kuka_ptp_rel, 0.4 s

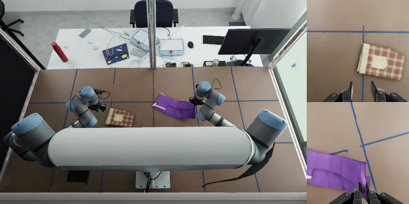R joints 50 -73 113 -96 120 67, 481 -357 179, 5 -1 -100, -29 -96 0, 12. L joints -53 -97 -122 -84 -125 -49, 424 416 218, 0 0 -100, -1 -100 0, 44. Camera -163 -26 1544, 44 1 -90, -1 -100 -2

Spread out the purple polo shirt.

R: PTP_REL {A1 0.32, A2 -4.79, A3 -5.59, A4 10.16, A5 1.28, A6 -0.02}
R: GRIP(0.1)
L: GRIP(43.8)
